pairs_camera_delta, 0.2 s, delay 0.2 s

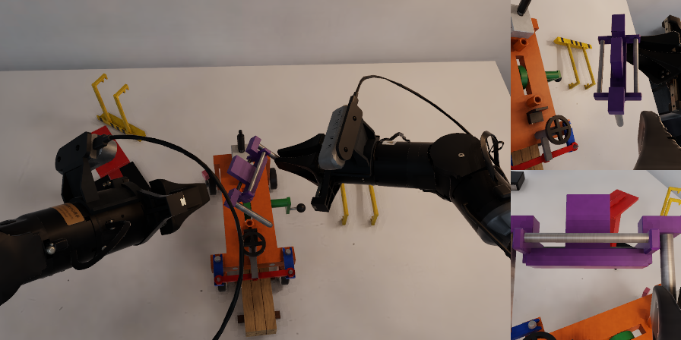R 43 -16 649, -86 -5 50, 32 -83 47, 7. L -74 30 521, 66 -20 72, 69 -20 -69, 27. Camera 813, 0 -54 -84

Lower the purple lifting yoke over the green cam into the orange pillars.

R: position x=-17 y=+15 z=-30 rotation rx=+2.5 ry=-6.4 rz=-1.4 grip=-7 | L: rotation rx=-0.1 ry=+0.0 rz=+0.0 grip=-1
